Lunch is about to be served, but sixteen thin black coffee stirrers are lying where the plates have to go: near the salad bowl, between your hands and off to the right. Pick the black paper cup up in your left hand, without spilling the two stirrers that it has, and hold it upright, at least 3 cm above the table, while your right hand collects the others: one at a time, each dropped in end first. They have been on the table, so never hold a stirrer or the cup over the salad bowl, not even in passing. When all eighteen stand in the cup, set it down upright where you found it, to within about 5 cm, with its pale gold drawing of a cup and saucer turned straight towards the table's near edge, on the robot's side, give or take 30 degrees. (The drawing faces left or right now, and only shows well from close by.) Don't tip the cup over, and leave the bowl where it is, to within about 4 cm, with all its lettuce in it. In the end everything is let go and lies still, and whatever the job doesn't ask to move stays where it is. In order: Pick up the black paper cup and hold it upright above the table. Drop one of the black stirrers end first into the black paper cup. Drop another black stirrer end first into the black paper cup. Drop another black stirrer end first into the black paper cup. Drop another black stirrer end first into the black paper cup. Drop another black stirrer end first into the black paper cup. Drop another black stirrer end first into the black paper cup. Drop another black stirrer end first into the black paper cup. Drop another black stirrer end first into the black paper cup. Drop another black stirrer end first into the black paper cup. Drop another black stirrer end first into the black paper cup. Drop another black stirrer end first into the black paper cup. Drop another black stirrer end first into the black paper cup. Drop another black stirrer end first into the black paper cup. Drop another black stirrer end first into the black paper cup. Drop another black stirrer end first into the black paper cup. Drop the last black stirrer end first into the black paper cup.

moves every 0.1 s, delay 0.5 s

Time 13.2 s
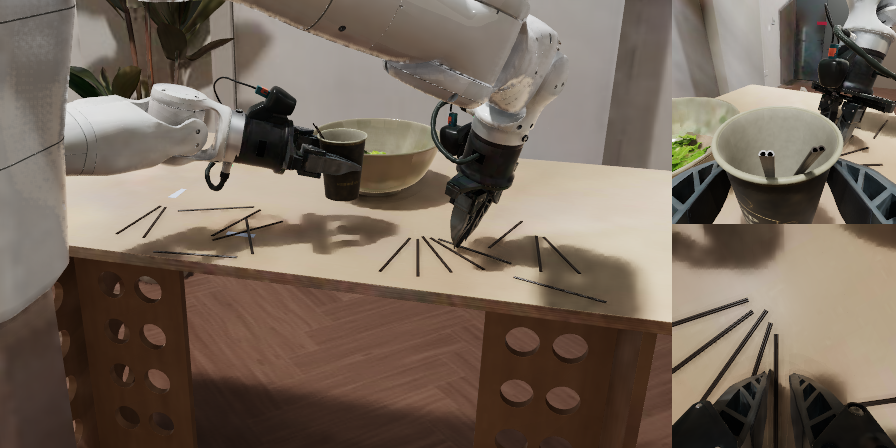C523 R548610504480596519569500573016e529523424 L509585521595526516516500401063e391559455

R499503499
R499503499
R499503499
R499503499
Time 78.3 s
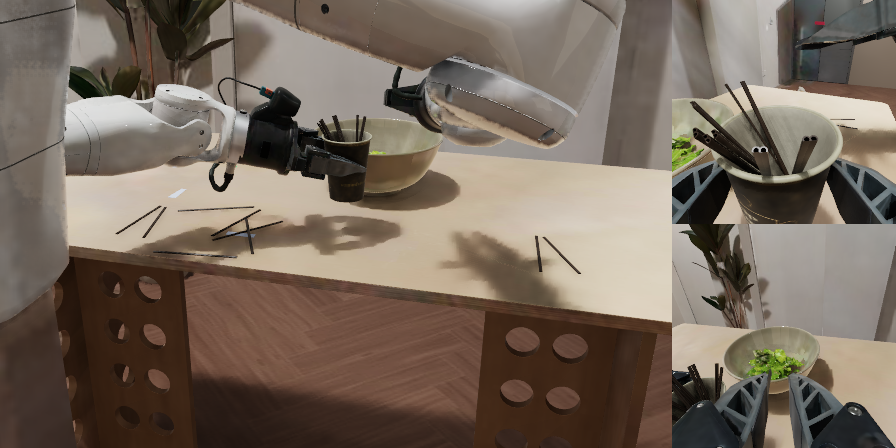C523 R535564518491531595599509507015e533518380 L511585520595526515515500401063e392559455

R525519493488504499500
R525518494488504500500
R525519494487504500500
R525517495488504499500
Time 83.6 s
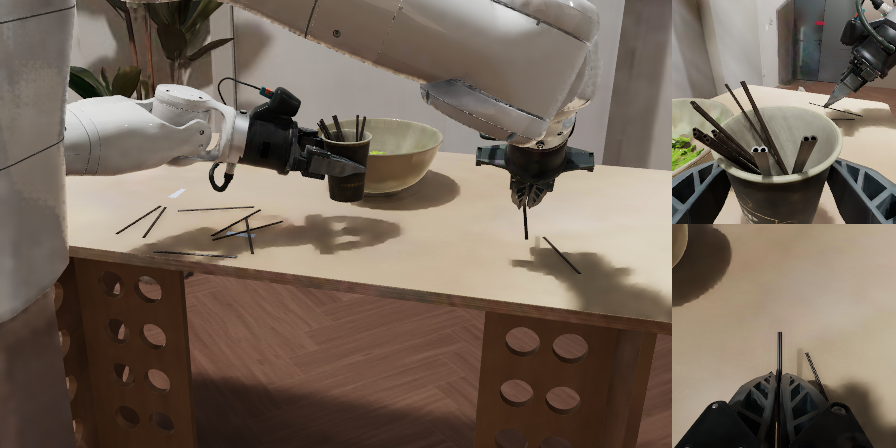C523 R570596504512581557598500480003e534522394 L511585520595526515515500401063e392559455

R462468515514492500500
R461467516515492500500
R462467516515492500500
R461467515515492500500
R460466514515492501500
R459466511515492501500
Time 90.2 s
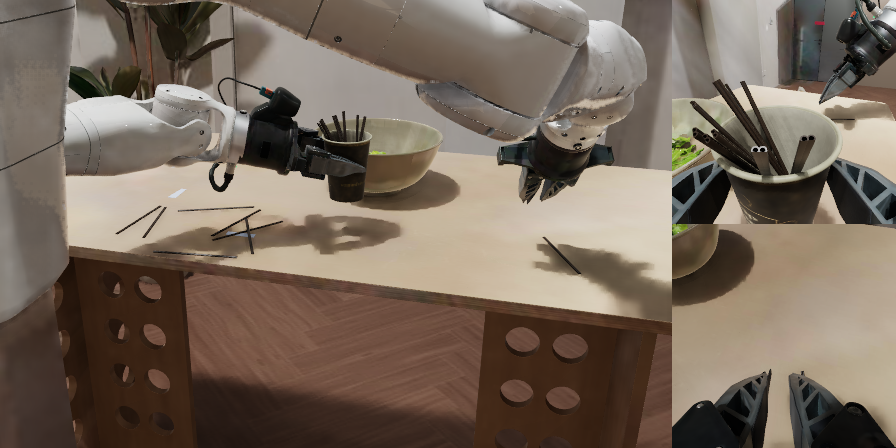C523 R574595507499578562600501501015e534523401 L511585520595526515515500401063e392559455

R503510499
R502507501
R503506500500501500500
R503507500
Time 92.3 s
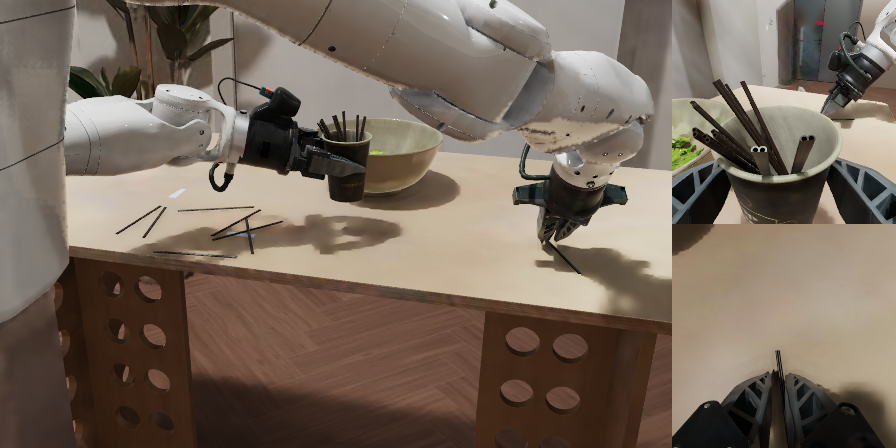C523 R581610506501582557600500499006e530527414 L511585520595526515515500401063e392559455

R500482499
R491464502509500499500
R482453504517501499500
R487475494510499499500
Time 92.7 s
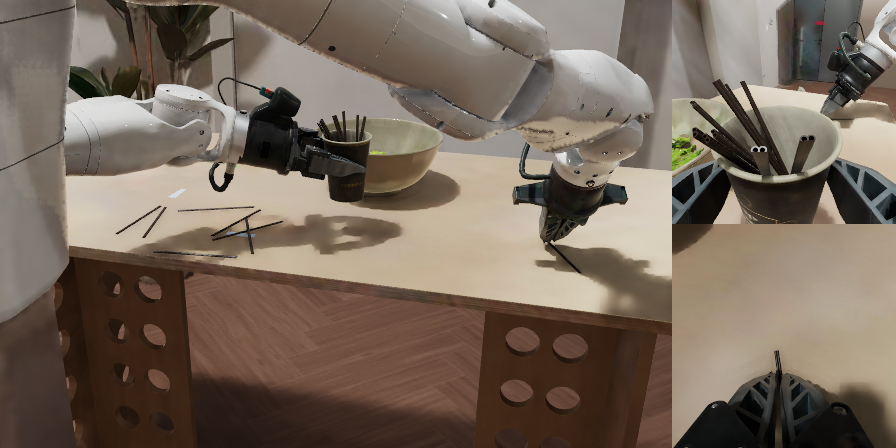C523 R581610506501583556600500498003e530527414 L511585520595526515515500401063e392559455

R497497491
R501501497
R501497500
R501497501
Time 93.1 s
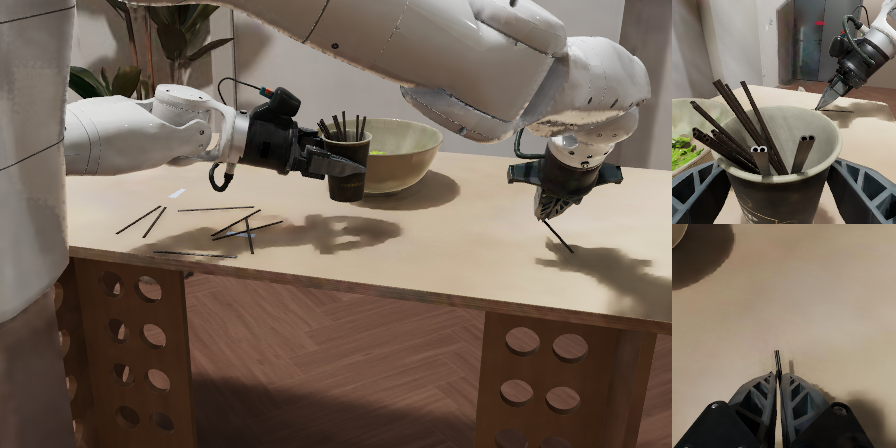C523 R577599509501577563600500498003e532526407 L511585520595526515515500401063e392559455

R502496501
R501497501
R501498501
hold
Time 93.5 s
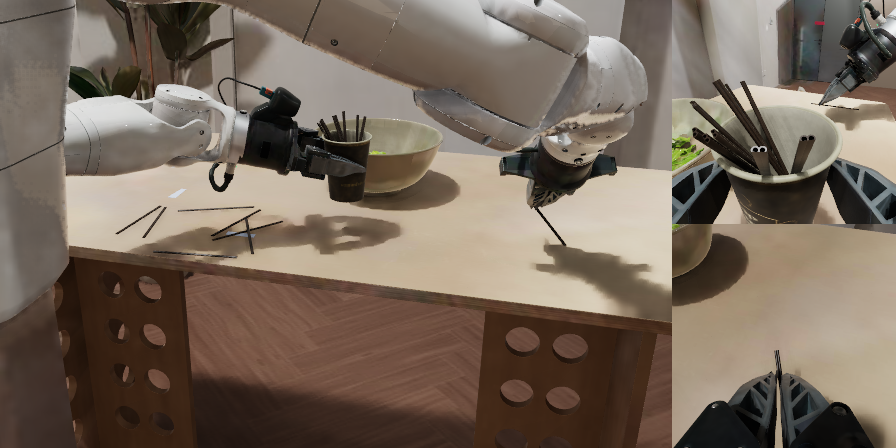C523 R575597507501575567600500499003e533525399 L511585520595526515515500401063e392559455

hold
hold
hold
R484485509506498503500
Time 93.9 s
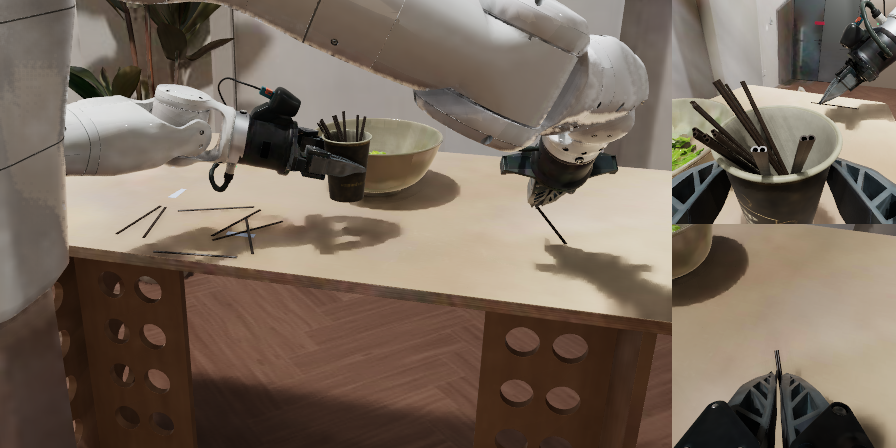C523 R575596507501574567600500499003e533525398 L511585520595526515515500401063e392559455

R469470517512496505500
R463465518515495505500
R462468516514495505500
R462469516514495505500
R462467517514494505500
R461468516514494505500
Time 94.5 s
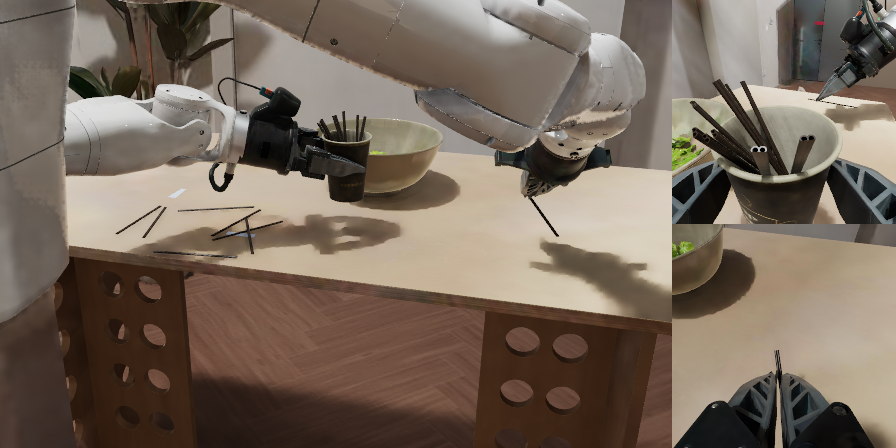C523 R571591510498569572600503500003e533524397 L511585520595526515515500401063e392559455

R460466517515495506500
R459467515515495506500
R459466514515494506500
R458466510515494506500e491516497
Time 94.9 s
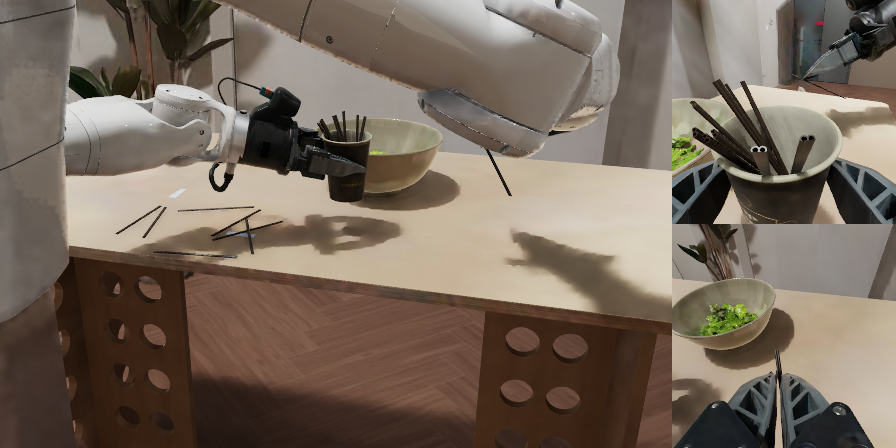C523 R556576519488551585599509509003e533524391 L511585520595526515515500401063e392559455

R457464506515494506500e490518495
R456469500514495507500
R457474496513495506500
R461483496511496505500
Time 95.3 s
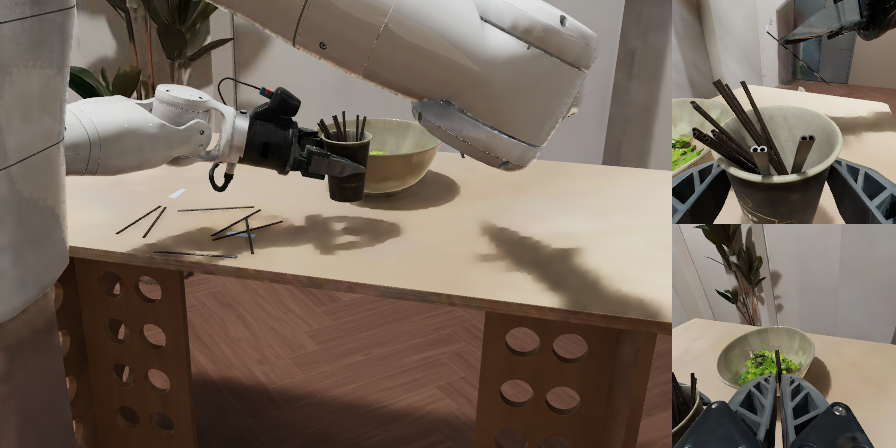C523 R540561526478529593597513519003e532526389 L511585520595526515515500401063e392559455

R466489498510496505500
R467495500509496504500
R465500501508496504500
R473514499506497503500
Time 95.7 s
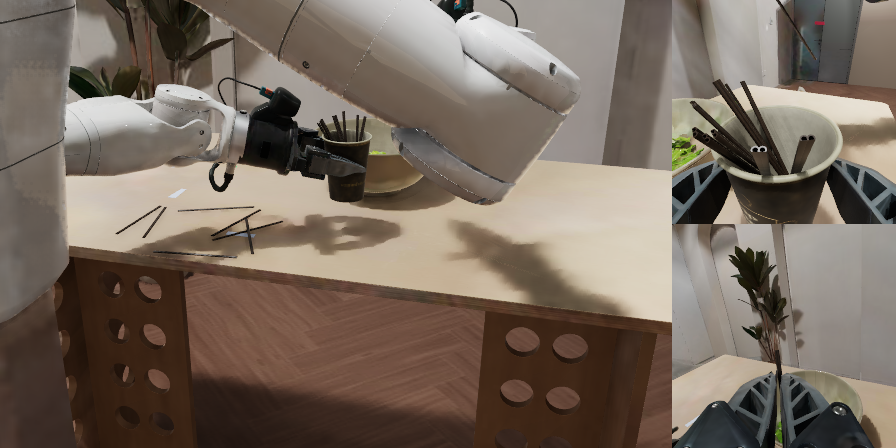C523 R524545528469506595594515530003e528532387 L511585520595526515515500401063e392559455

R482526497504498503500
R493532496
R498529496
R501523497
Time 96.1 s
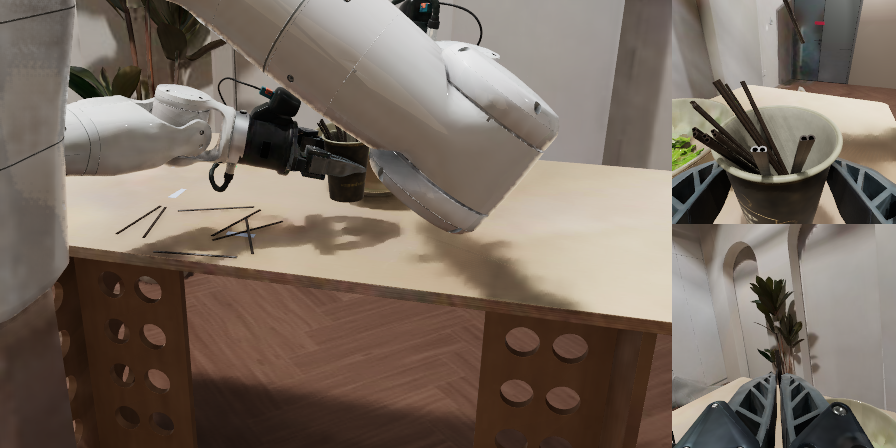C523 R510540528464491593592515537003e525537387 L511585520595526515515500401063e392559455

R500514498
R500512499
R500512499
R499512499
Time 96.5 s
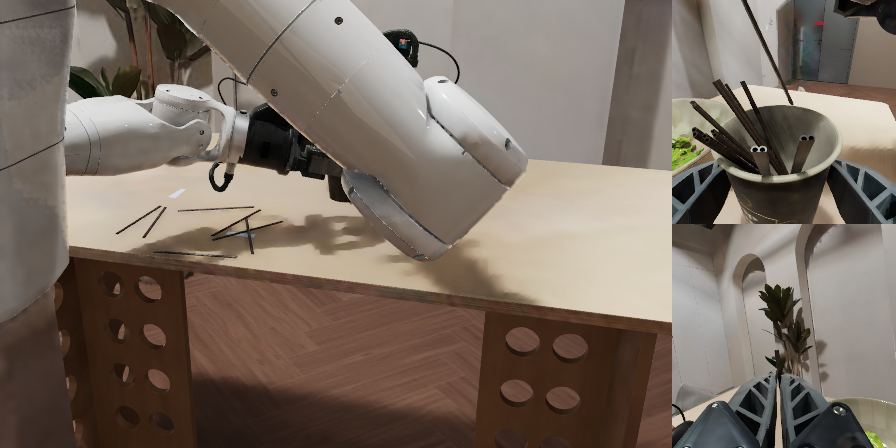C523 R505549527463484591590515540003e520543388 L511585520595526515515500401063e392559455

R499509499
R499508499
R500507499
R499501499500500500513
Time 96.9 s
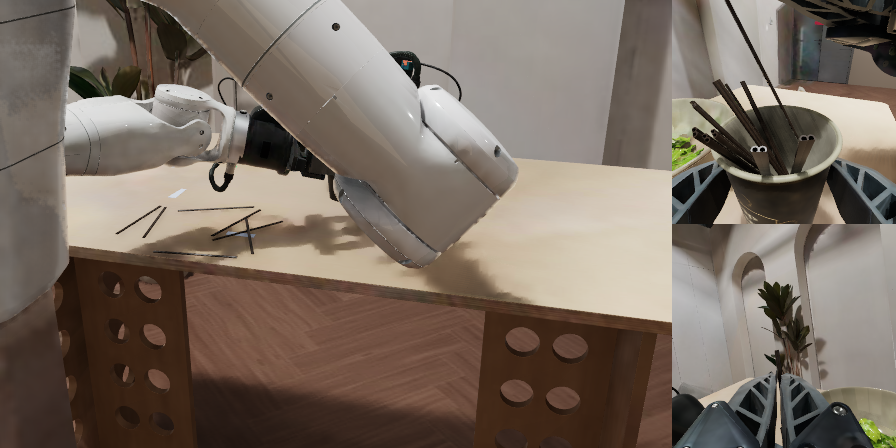C523 R505554526463485592591516539003e519544388 L511585520595526515515500401063e392559455

R498496500500500500513e497502498
R499497500500500500508
hold
R498501499
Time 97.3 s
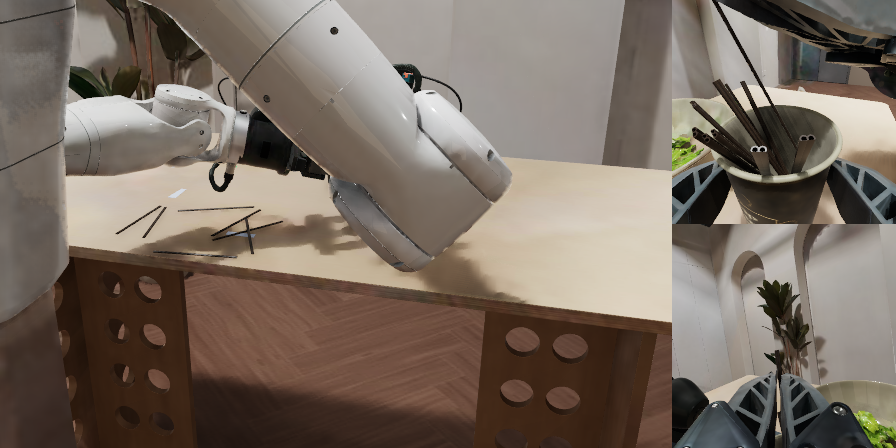C523 R506558526463485592591516539003e518545389 L511585520595526515515500401063e392559455

hold
hold
R494499495498497497500
R487498491497495494500
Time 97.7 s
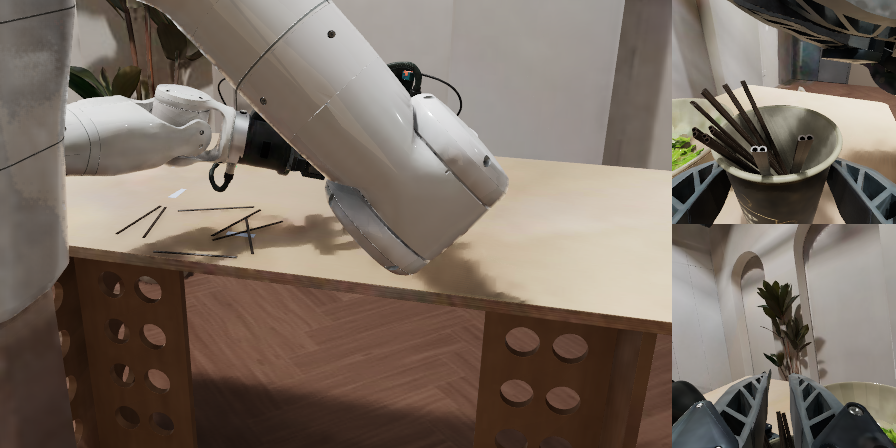C523 R506557526463484592591516539015e517546388 L511585520595526515515500401063e392559455

R485497488496494493500 L486500502500499500490
R485498488496494493500 L473500503500498500490
R486498488496494492500 L465502504500496500504
R486498488496495493500 L466501502500496500500
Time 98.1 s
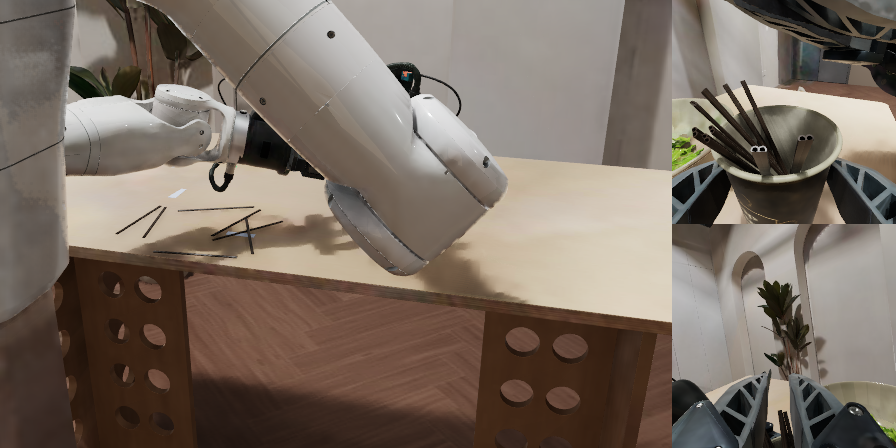C523 R505557525462485591590516540015e518545388 L511585520595526515515500401063e392559455

R485497488496495493500 L466501502499497500490
R484498488496494493500 L465501502499497500490
R485498488496494493500 L465501503500497500504
R485499488495494492500 L465501502500497500500
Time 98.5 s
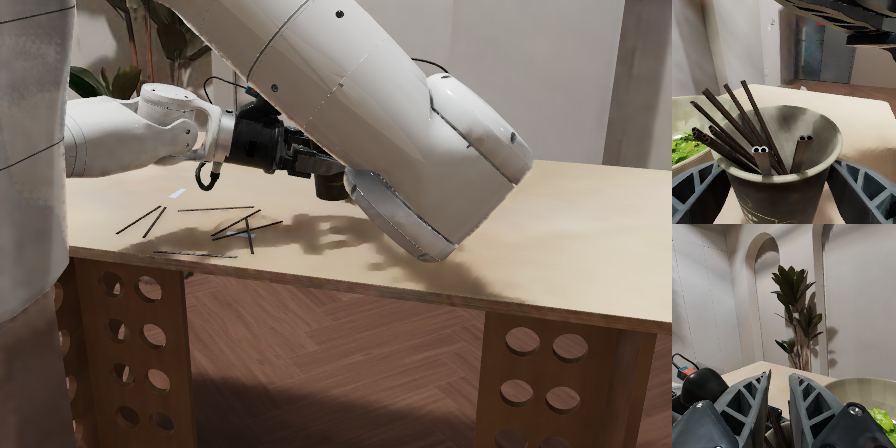C523 R499556521454494588588510547015e521541385 L504584520595526517517500402063e387560453

R484500489495493492500 L465501503500496500490
R484501489496493492500 L466501502500496500490
R484502490496493492500 L466501502500497500490
R484504490496493492500 L465501502500497500504
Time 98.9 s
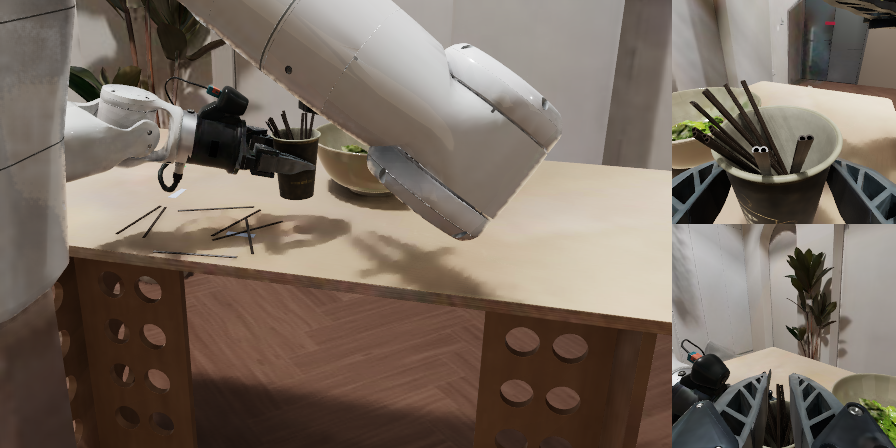C523 R492555516447503585585504553015e525535382 L490584521594526521522500402063e378563448

R484504491496493492500 L465501503500496500500
R484506491495493493500 L466501502499497500490
R484507492496493493500 L466501502499497500490
R485507493496493492500 L465501503500496501504
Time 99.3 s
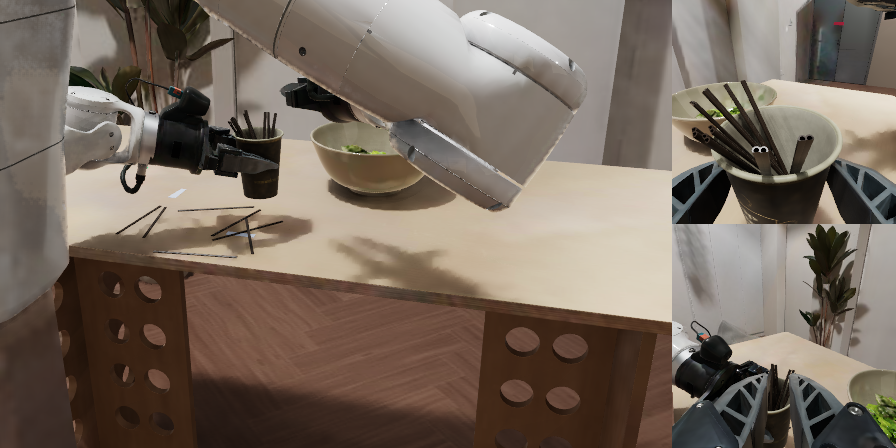C523 R486556512440515579580499560015e528530381 L477584523593526525526500404063e369564443

R485508494496493492500 L465501503500497501500
R485508495497494493500 L465501502500497500490
R484509495496494493500 L465501503500496500490
R484510495496493493500 L466501502500497500490
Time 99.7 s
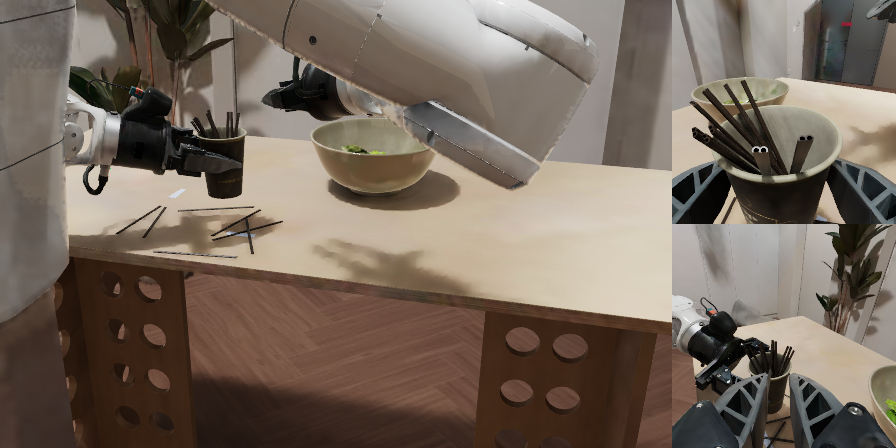C523 R480558508435527571573496568015e530527383 L463585524592526529530500405063e360564438

R485509497497493493500 L466500503500497500504
R485510497496493493500 L465501503500496500500
R485510497496493494500 L465501502500497500490
R486510498497494494500 L465501502500497501490
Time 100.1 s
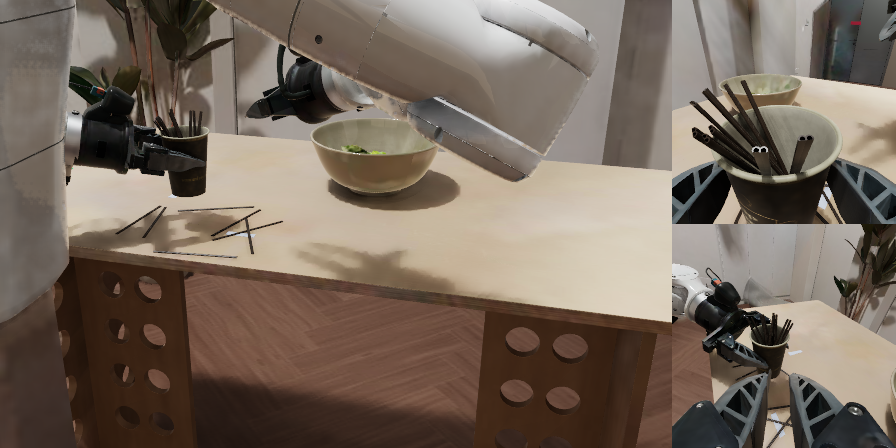C523 R474563506433539563566492575015e531526386 L450585525591526534535500406063e353563434

R487512499497494494500 L479501502
R486512498497494494500 L493501500500499500504
R487512499497494494500
R486512498496494494500 L500499500500500500490
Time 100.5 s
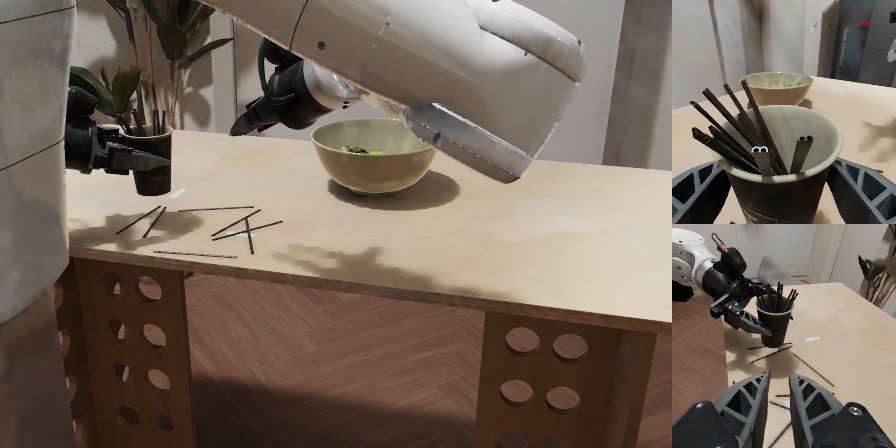C523 R469568503432550554558491581015e531528390 L436585526589525538539500408063e347561429

R487513498496494494500
R486512498497494494500
R487513499497494493500 L500500500500500500504
R486512498496494493500
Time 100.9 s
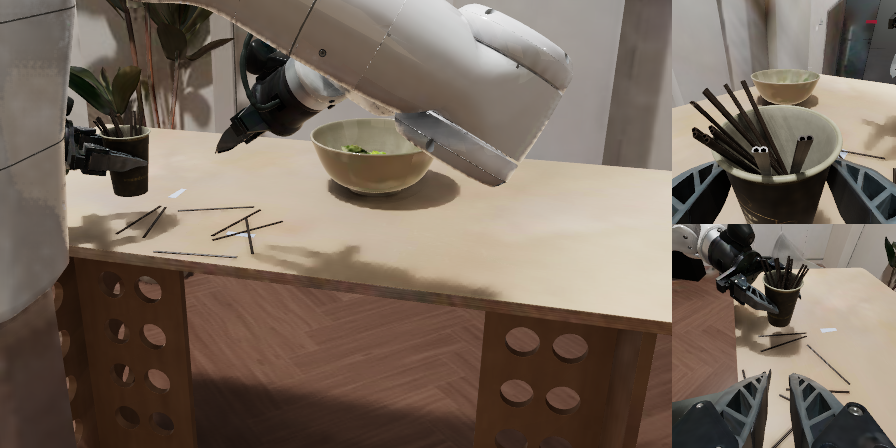C523 R464574502433559545550490586015e530531396 L429585527588526540541500409063e344559427

R486512498496494494500 L500500500500500500490
R486512499497493494500
R487513499497494494500 L500500500500500500504
R487513499496494494500
